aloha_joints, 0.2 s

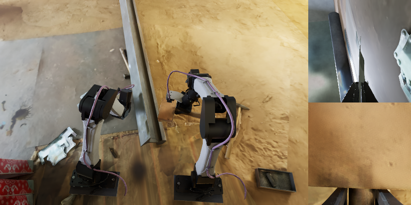R joints 5 110 79 -61 -23 -73, 336 -136 200, -6 39 -92, 97 -19 -15, 25. L joints -14 131 53 37 -66 54, 436 278 133, 52 81 -26, -19 -19 -96, 2. Camera -134 -44 1023, 53 3 -85, 5 -100 0
[-0.253, 2.283, 0.930, 0.637, -1.159, 0.950, 0.02, 0.084, 1.916, 1.381, -1.071, -0.404, -1.277, 0.28]

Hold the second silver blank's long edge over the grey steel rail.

[-0.259, 2.262, 0.934, 0.646, -1.155, 0.953, 0.00, 0.084, 1.916, 1.381, -1.071, -0.404, -1.277, 0.00]
